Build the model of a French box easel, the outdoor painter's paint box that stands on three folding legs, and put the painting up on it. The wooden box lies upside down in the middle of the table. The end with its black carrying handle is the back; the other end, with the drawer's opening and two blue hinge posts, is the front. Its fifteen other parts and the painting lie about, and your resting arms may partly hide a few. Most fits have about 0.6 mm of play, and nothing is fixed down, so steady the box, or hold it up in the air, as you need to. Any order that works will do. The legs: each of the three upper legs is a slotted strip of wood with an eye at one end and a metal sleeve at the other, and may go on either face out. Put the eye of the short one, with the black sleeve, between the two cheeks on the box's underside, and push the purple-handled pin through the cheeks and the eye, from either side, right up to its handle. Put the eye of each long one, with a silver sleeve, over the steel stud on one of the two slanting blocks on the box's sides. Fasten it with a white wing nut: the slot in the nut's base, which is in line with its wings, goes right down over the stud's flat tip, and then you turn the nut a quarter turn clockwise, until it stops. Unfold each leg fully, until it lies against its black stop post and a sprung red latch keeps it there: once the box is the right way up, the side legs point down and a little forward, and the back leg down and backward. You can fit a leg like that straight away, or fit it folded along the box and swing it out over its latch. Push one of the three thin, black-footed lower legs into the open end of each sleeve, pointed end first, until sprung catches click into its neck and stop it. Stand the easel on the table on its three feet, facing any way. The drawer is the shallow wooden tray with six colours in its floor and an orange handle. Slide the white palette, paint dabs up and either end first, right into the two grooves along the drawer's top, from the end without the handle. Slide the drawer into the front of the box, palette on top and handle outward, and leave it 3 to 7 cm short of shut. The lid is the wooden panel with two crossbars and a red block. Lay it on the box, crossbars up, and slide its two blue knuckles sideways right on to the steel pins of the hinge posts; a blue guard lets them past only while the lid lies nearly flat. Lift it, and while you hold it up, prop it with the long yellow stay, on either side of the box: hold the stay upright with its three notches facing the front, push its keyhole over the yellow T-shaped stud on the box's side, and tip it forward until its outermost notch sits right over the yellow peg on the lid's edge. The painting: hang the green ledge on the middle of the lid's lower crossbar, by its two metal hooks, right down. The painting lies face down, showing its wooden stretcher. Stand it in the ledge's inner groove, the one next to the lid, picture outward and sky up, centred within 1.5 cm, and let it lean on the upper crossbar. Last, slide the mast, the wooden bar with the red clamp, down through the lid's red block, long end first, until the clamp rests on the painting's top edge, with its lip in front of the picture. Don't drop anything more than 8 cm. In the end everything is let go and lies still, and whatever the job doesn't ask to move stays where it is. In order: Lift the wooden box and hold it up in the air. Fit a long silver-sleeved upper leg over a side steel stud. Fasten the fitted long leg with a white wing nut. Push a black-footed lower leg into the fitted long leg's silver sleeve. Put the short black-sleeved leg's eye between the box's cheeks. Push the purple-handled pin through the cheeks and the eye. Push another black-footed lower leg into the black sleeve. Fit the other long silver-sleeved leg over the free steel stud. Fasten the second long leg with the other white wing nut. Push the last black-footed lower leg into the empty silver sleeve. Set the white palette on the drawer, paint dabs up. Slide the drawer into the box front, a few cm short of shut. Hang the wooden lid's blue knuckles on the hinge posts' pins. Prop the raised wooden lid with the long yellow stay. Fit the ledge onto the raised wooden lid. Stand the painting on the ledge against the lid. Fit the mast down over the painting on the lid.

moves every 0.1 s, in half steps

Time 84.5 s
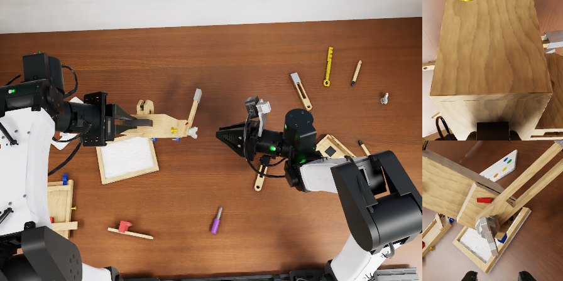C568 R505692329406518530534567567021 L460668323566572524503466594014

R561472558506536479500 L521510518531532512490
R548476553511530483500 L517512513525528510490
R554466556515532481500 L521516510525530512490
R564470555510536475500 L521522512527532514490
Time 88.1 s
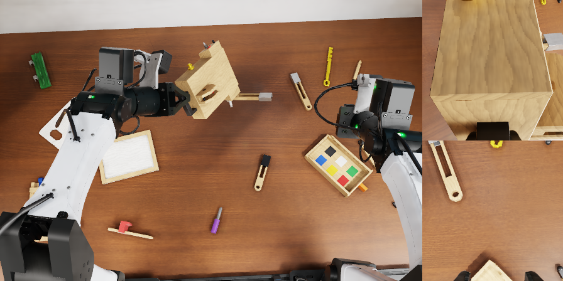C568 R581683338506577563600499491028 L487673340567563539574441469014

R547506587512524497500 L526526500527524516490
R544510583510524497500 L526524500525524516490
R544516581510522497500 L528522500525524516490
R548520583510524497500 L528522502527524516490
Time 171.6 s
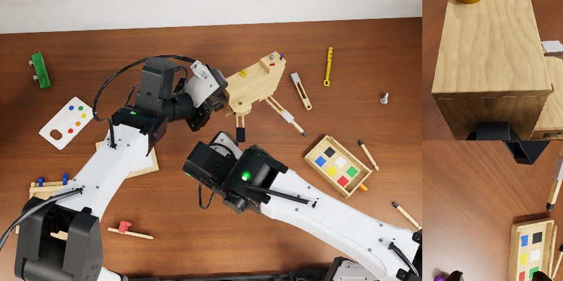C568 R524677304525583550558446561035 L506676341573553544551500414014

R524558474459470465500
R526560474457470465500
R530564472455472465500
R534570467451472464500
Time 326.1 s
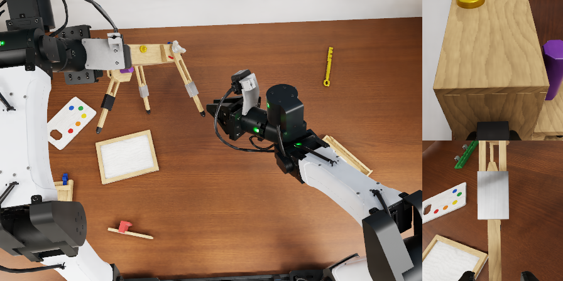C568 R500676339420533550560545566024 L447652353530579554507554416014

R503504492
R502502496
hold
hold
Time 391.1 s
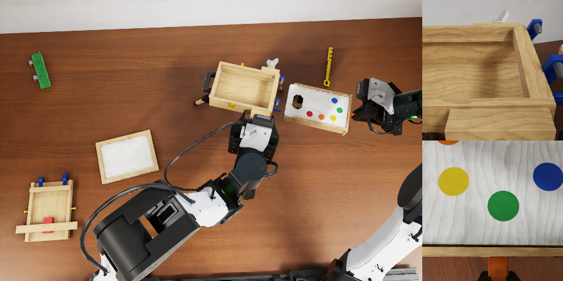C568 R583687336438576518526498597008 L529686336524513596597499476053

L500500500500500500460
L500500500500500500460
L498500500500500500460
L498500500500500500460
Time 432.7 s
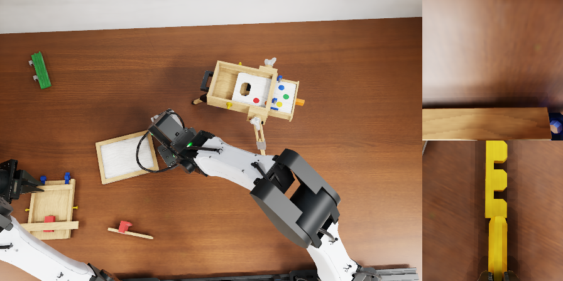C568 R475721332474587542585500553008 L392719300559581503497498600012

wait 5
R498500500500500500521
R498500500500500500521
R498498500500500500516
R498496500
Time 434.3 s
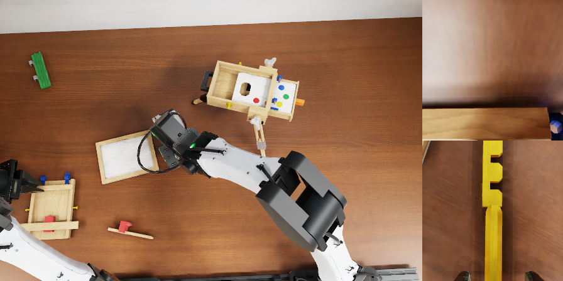C568 R477717331472586544585500553028 L392719300559581503497498600012

R511406485511498515500
R509434487509500511500
R507458489504500506500
R507478489
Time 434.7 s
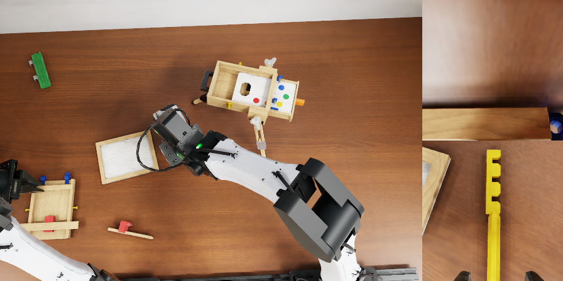C568 R477710330468583547584502554028 L392719300559581503497498600012

R507482489
R507480489
R507482489
R505480492
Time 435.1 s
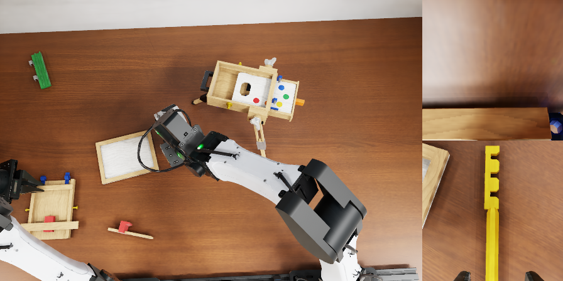C568 R478709330468583547584502554028 L392719300559581503497498600012

R502484494
R500492496
hold
R502504498
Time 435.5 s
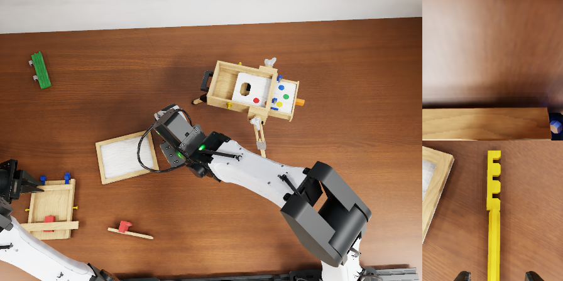C568 R478707329468582547584502554028 L392719300559581503497498600012

hold
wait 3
R502466476502490502508 L500478500
R504432454504480504508 L500452500
R502414442508472505500 L518444521500504504490
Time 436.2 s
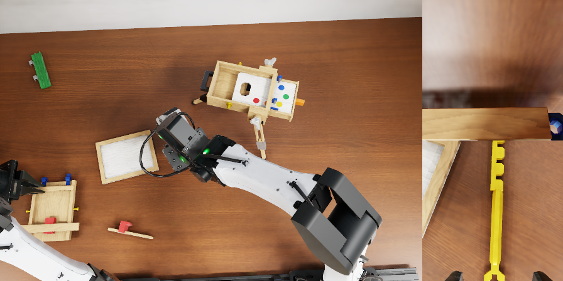C568 R479702324466582546582502557035 L394716299561579502497500600012

R496414442511468507500 L528446546505506510490
R500438442508468503500 L545452561505508510490
R501472458504476500500 L542466551502506504490
R501476458504474500500 L548472549504504502490
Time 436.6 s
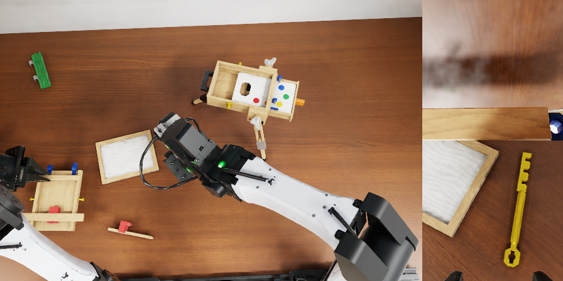C568 R480690316457578546574501567035 L400710305558582499502499600012

R504474450504472500500 L554472550504504502490
R507464439506468502500 L568468555504506502490
R501470458506474504500 L553476544
R501474458506474504500 L557480538504502500490
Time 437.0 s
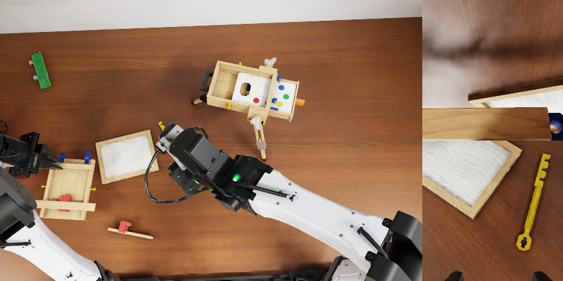C568 R481684309451576543565499576035 L408706312556583498507498600012

R504484452506472502500 L565482537504502500490
R507478439506468502500 L579476540504504500490
R505472439508466503500 L591472541504506498490
R506476441510466503500 L593474537504506496490
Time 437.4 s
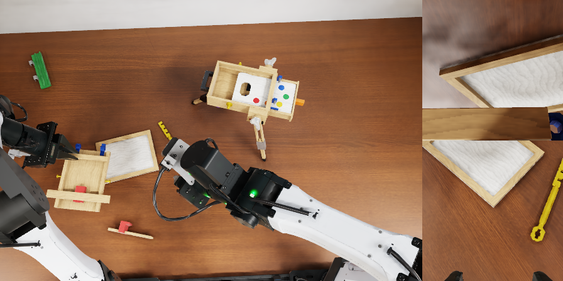C568 R483680300444573539554497584035 L419702317555583497511496599012

R508484441510466503500 L593476533502504496490
R503494460506474502500 L566486523
R497498464508474501500 L566484519502502496490
R493506462508474501500 L573484516502502494490
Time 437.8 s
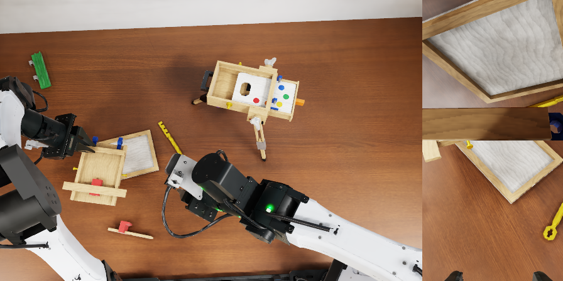C568 R485678293439571535543493590035 L430700320555583496514496599012

R493508454510470503500 L590478517502506494490
R492504469506476504500 L599474515502508494490
R493502483504484502500 L599476511502506494490
R491502493502490500500 L599478507501506492490
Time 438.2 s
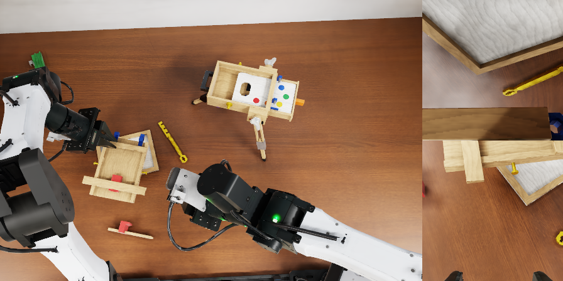C568 R485678288435569531535490593035 L444696322555583493521495598012

R492502497500494500500 L598478501501506492490
R492502497 L598478497501506492490
R492502497 L598476495499506490490
R492502499 L597476489499506490490
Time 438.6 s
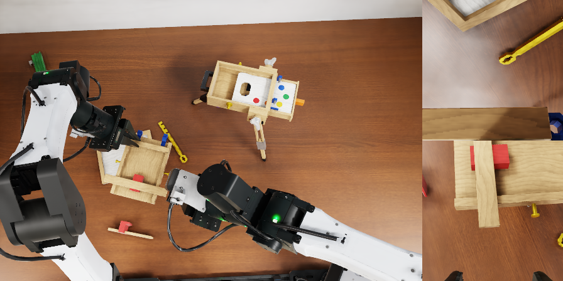C568 R485678288434569531533490594035 L458693321556582491526493596012

R494502498 L597478485497506490490
R496504500 L591478481497506490490
R496504500 L569484487497504492490
R496504502 L557486486497502492490
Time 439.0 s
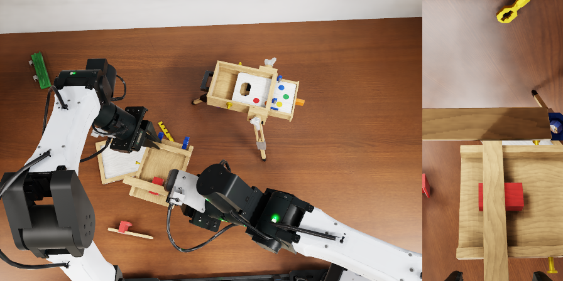C568 R484679288434569530532491594035 L470690318558581488530493595012

R498500502 L551490486497502492490
L551490484497504492490
R498496502 L547490486499504492490
R498496502 L541492489499502492490
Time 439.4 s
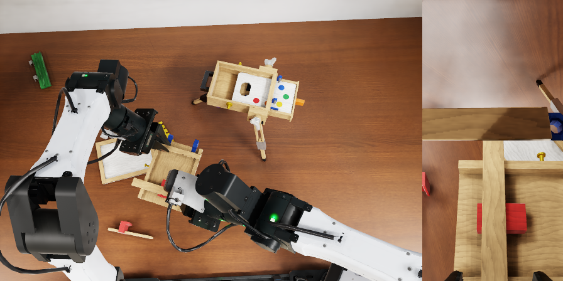C568 R484679288434569529532491594035 L476689316558580487532492594012

R498496502 L537492489499502492490
R498496502 L533492489498502494490
R498496502 L533492491498502494490
R498496502 L533494491498502494490
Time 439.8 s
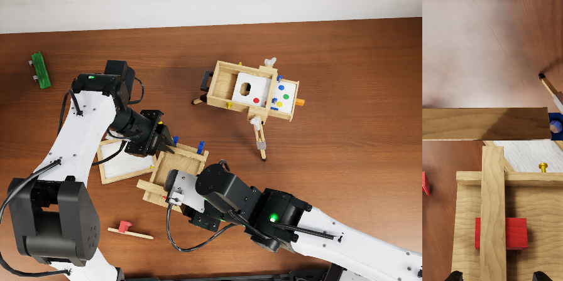C568 R484679288434569529532491594035 L479688315559580486533493594012

R498496502 L531492492500502494490
R498496502 L526494494500502494490
R498494500 L522496494500502494490
R500496500 L518498497500502494490
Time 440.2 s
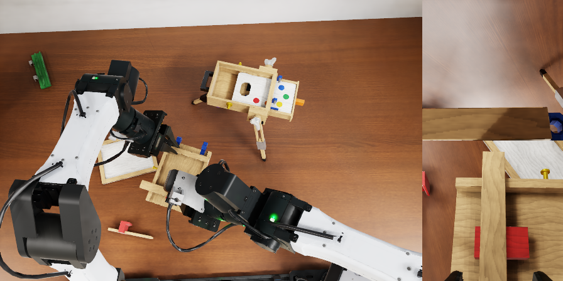C568 R484679288434569529532491594035 L480687314559580486533492594012

R500494502 L518498497500502494490
R500496500 L516498497500502494490
R500496500 L516498497
L514498497
L510498499
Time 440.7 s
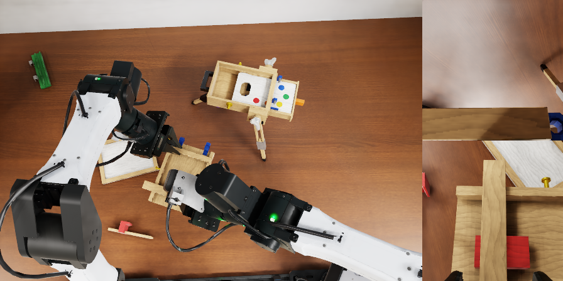C568 R484679288434569530532491594035 L482687314560578485534492594012

L504498500
hold
hold
hold
R488510505500500502500
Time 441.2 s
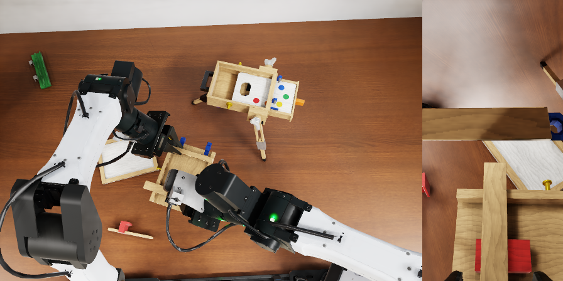C568 R484679288434569530532490594035 L482687314561578485534492594012

R479520508500500504500
R473538510498500504500
R476552506
R490556501494502494500
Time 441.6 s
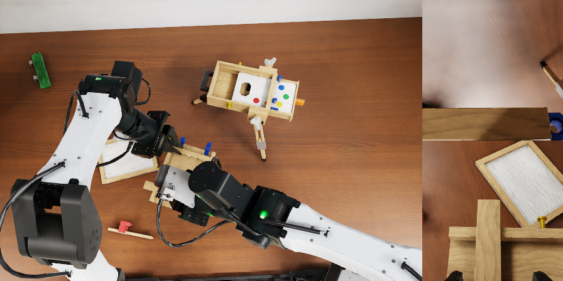C568 R478678291429563532533489594035 L482687314561578485534492594012

R498556496493502492500
R500554498493502492500
R506552498493502490500
R506556498491502489500
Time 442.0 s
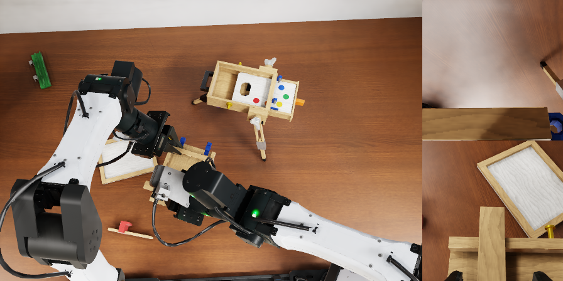C568 R475681291429563531532490594035 L482687314561578485534492594012

R506552498493502490500
R504548500493502492500
R502546500493502492500
R502548500493502492500
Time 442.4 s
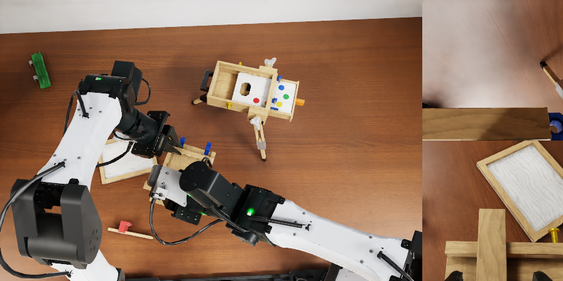C568 R474683292429564531532490594035 L482687314561578485534492594012

R502548500493504492500
R506542498493504492500
R508538495493502492500
R510534495495502492500
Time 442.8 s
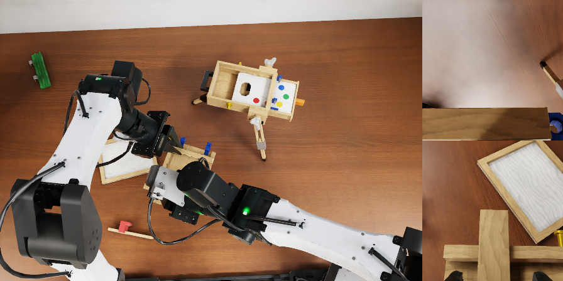C568 R473684292430564531532490594035 L482687314561578485534492594012

R510532495495502492500
R510532497495502492500
R510532497496502494500
R510528497496502494500
